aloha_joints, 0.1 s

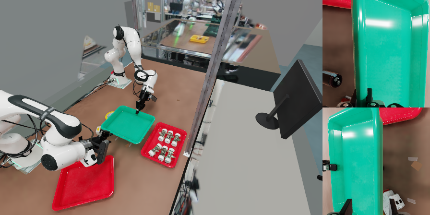R joints 4 10 5 -124 64 122 -32, 534 -256 233, 0 78 -62, -1 -62 -78, 49. L joints -3 32 -32 -109 -62 146 25, 536 48 169, -3 -79 -62, -2 -62 79, 13. Camera 1007 -563 968, -29 65 -70, 91 42 2
[-0.046, 0.555, -0.566, -1.906, -1.074, 2.551, 0.429, 0.15, 0.078, 0.169, 0.096, -2.163, 1.110, 2.136, -0.551, 0.55]

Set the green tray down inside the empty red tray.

[-0.060, 0.555, -0.569, -1.892, -1.079, 2.557, 0.403, 0.00, 0.081, 0.182, 0.102, -2.175, 1.148, 2.161, -0.593, 0.55]
